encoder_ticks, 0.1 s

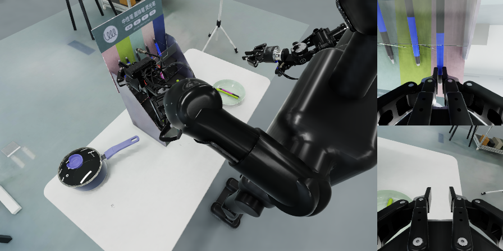R joints -19 -80 60 118 69 10 33, 358 -426 207, 87 -9 -49, 5 -96 27, 30. L joints -110 11 52 -73 28 36 16, 634 117 375, 97 -19 -15, 19 98 -3, 9. Camera 103 451 860, 32 -45 -84, -82 -58 0
1828,1142,2735,3396,2832,2165,2419,30,797,2169,2636,1214,2366,2453,2230,9

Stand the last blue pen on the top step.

1828,1142,2735,3396,2832,2165,2419,30,797,2169,2636,1214,2366,2453,2230,0
